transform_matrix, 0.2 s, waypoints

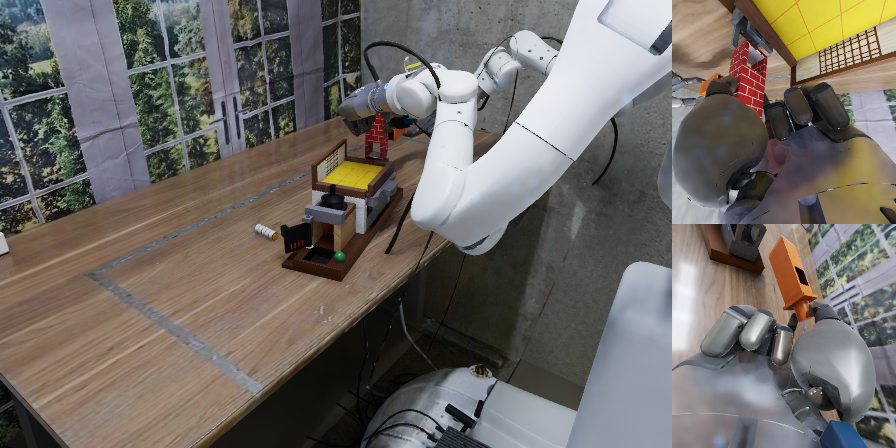R 582 -332 128, 54 84 0, 2 -2 100, 20, tips -67 -145 228, -65 -175 228, -38 -144 129, -10 -143 128, 2 -156 117. L 528 -107 180, 12 -48 -87, 97 22 1, 40, tips -66 139 223, -67 191 224, -30 148 125, -9 148 127, 6 160 114. Camera -58 863 550, 51 -71 -48, -81 -58 0
right matrix: -0.840 0.023 0.542 0.582 0.541 -0.020 0.840 -0.332 0.030 1.000 0.004 0.128; gripper: 0.020; thumb: -0.067 -0.145 0.228; index: -0.065 -0.175 0.228; middle: -0.038 -0.144 0.129; ring: -0.010 -0.143 0.128; little: 0.002 -0.156 0.117
left matrix: -0.192 0.975 0.116 0.528 0.849 0.224 -0.479 -0.107 -0.493 0.007 -0.870 0.180; gripper: 0.040; thumb: -0.066 0.139 0.223; index: -0.067 0.191 0.224; middle: -0.030 0.148 0.125; ring: -0.009 0.148 0.127; little: 0.006 0.160 0.114

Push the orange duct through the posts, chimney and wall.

right matrix: -0.841 0.030 0.540 0.574 0.539 -0.024 0.842 -0.305 0.038 0.999 0.004 0.104; gripper: 0.004
left gripper: 0.025; thumb: -0.067 0.139 0.223
